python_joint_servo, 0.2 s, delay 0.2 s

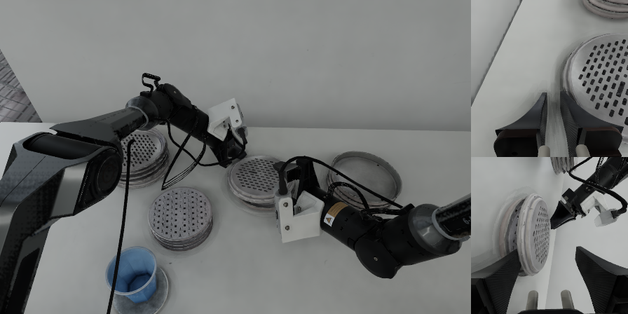R joints 32 115 -35 -1 -54 -90, 378 -62 63, 79 50 -35, 30 18 94, 76. L joints -13 145 -119 -53 57 89, 512 23 21, 14 -69 -71, -98 -20 -1, 16. Camera 23 48 496, 70 -3 -71, -1 -100 3
right.servo_j([0.562, 2.007, -0.607, -0.022, -0.940, -1.576])
right.gripper.move(0.076)
left.servo_j([-0.228, 2.535, -2.075, -0.917, 1.001, 1.551])
left.gripper.move(0.016)

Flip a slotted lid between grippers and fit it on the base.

right.servo_j([0.562, 2.005, -0.607, -0.022, -0.938, -1.571])
right.gripper.move(0.077)
left.servo_j([-0.243, 2.500, -2.005, -0.935, 0.960, 1.575])
